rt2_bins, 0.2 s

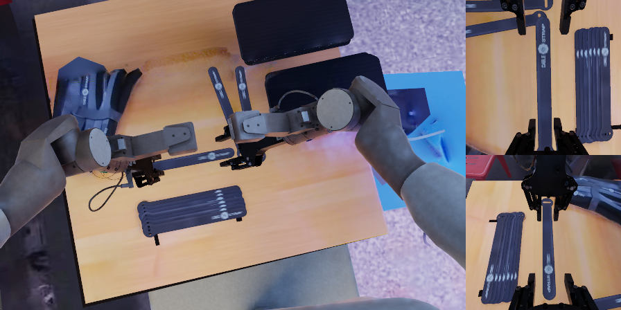R 362 8 83, 1 77 -64, 100 -1 1, 40. L 362 139 65, -1 -35 -94, -100 0 1, 24. Camera 135 37 1205, 19 -4 -98, -19 -98 0

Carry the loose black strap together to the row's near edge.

0 127 131 125 129 128 128 131 128 128 128 128 128 128 206
